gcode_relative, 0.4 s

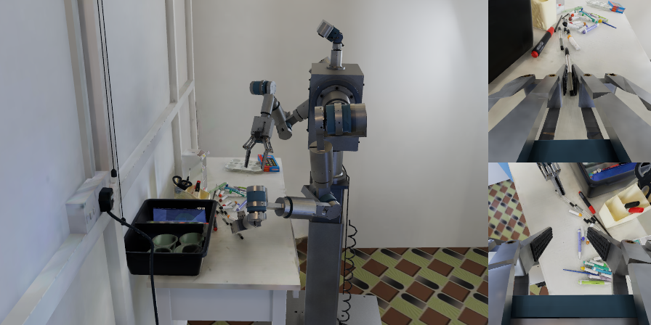R 305 -30 179, 14 55 -82, 97 -25 -1, 64. L 333 233 19, 29 -78 -56, -90 -41 11, 8. Camera 83 1828 880, 13 -93 -34, -99 -14 0

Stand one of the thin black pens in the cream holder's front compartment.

T1 G91 G1 X0.0 Y0.0 Z0.0 A0.0 B0.0 C0.0 S66.2
T2 G91 G1 X-0.5 Y5.3 Z34.2 A-0.3 B1.2 C0.7 S0.0
